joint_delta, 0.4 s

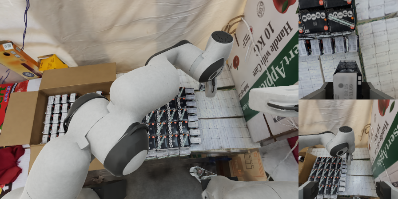R joints 2 -77 5 -149 2 105 50, 237 -271 560, 55 0 -83, 0 -100 0, 78. L joints -41 50 -14 -69 4 121 -87, 477 -294 171, -6 -12 -99, 99 -17 -4, 32. Camera 111 12 859, 40 -3 -91, -9 -100 0

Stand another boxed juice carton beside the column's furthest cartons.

L456603541624518491431496
